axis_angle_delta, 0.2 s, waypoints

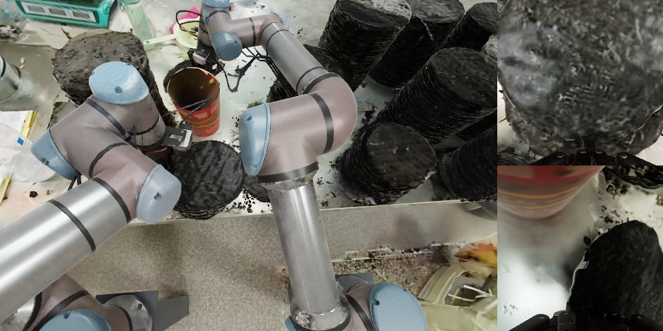R 813 91 64, 9 23 -97, 38 89 25, 27. L 379 174 151, 0 0 -100, -98 21 0, 0. Camera 82 2 749, 43 -7 -90, -8 -100 4

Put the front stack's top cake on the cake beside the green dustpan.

right position: -0.3 -0.3 -1.0; rotation: -0.85 0.53 0.00 2.3; gripper: 0.5
left position: 0.1 0.0 0.4; rotation: -0.49 -0.82 0.31 0.1; gripper: 0.0
